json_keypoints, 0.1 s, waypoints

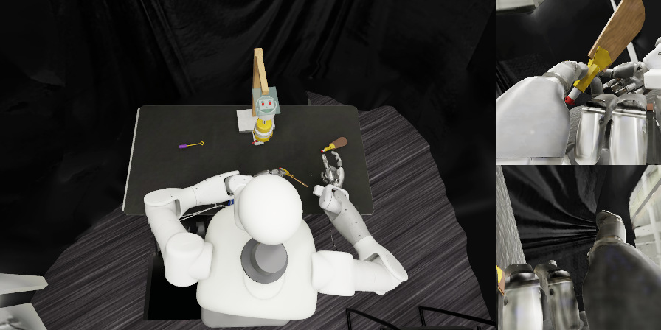R 494 -280 144, 82 57 11, -49 59 64, 86, tips -54 -53 202, -52 -152 201, -17 -80 100, 3 -81 93, 21 -87 83. L 376 -95 203, 16 -81 56, -1 -57 -82, 12, tips -31 92 193, -31 113 195, -13 80 100, 8 81 93, 26 87 83. Camera 1 43 1275, 35 2 -94, 9 -100 1
{"right": {"points": [396.2, -348.3, 131.0, 520.3, -311.4, 110.6, 468.1, -249.3, 178.1], "thumb": [-54.0, -53.0, 201.9], "index": [-51.7, -152.4, 200.9], "middle": [-17.1, -79.9, 99.7], "ring": [3.0, -81.3, 93.4], "little": [21.4, -86.8, 82.8]}, "left": {"points": [357.5, 2.0, 135.4, 376.1, -104.5, 190.0, 376.3, -86.3, 216.1], "thumb": [-30.6, 92.4, 193.4], "index": [-31.1, 113.0, 195.2], "middle": [-12.5, 79.8, 100.3], "ring": [7.6, 81.1, 93.4], "little": [25.6, 87.0, 82.5]}}

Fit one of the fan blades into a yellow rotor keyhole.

{"right": {"points": [379.9, -359.2, 128.6, 506.2, -328.1, 108.8, 449.4, -252.4, 161.6], "thumb": [-53.9, -53.2, 201.9], "index": [-51.1, -151.1, 201.1]}, "left": {"points": [358.1, 2.4, 135.5, 376.3, -100.9, 194.7, 376.5, -89.5, 211.1], "thumb": [-30.7, 92.4, 193.4], "ring": [7.5, 81.2, 93.4]}}
